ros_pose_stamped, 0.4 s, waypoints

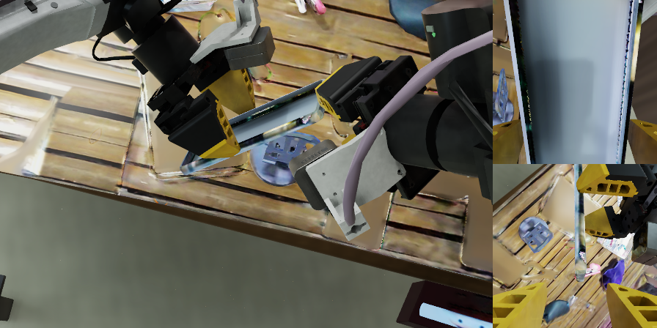R 217 -125 309, 28 43 -86, 53 67 51, 44. L 230 -36 204, -45 -80 -39, -79 15 60, 76. Camera 0 3 846, 28 -8 -96, 17 -98 13
right_pose: {position: {x: 0.2170, y: -0.1251, z: 0.3091}, orientation: {x: 0.310, y: 0.912, z: 0.260, w: 0.064}}
right_gripper: {position: 0.0442}
left_pose: {position: {x: 0.2297, y: -0.0360, z: 0.2041}, orientation: {x: 0.644, y: -0.531, z: 0.097, w: 0.542}}
left_gripper: {position: 0.0763}

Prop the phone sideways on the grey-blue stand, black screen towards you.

right_pose: {position: {x: 0.2256, y: -0.1114, z: 0.2893}, orientation: {x: 0.305, y: 0.917, z: 0.250, w: 0.063}}
right_gripper: {position: 0.0444}
left_pose: {position: {x: 0.2295, y: -0.0359, z: 0.2042}, orientation: {x: 0.644, y: -0.530, z: 0.096, w: 0.542}}
left_gripper: {position: 0.0344}
